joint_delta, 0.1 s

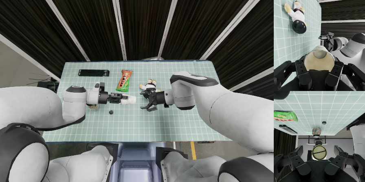R joints 31 0 -23 -152 81 113 -15, 360 -3 190, -6 91 -42, -100 -7 0, 85. L joints 13 -3 0 -158 -76 100 20, 351 96 216, 7 -96 -26, 2 -26 97, 63. Camera 142 10 876, 38 3 -93, 7 -100 0

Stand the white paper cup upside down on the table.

R507500509500514509502500 L500498500500501500499501
